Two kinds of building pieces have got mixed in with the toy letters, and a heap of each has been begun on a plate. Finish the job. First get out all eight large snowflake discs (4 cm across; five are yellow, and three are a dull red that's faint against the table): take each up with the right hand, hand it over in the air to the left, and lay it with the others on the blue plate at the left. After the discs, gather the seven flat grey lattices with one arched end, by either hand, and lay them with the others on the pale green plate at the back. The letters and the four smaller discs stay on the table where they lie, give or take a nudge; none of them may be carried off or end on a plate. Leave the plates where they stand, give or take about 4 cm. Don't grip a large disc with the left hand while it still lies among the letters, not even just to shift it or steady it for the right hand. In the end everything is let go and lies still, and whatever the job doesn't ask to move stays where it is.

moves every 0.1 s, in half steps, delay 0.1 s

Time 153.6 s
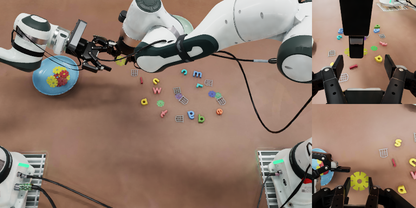C566 R473733404468594511593533482040e591625346 L469732401590537476475498403070e343628360

R476474491490502503490 L526482512502492492500
R482480490491502501490 L520486514502492492500
R487486487491502501490 L514492515503492494500
R490488487491500501490 L509494515501492495500
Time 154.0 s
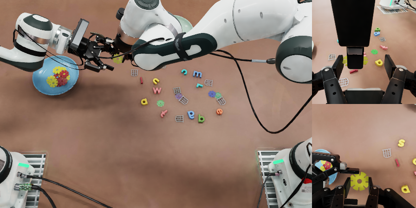C566 R471731405467594511592534481040e590626346 L472731400590536477476498403070e344628360

R493490488491500501490 L509494515501494495500
R493490488491500501490 L509494515503494494500
R494490490494500501490 L507494512503494494500
R495492491 L507496508502496496500
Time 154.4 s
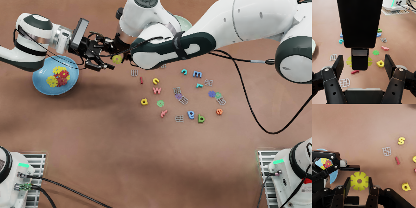C566 R470731404467594509592534479040e590626346 L472730401591536478477498403070e343629360

R499496494 L504498502
R500498496
hold
hold
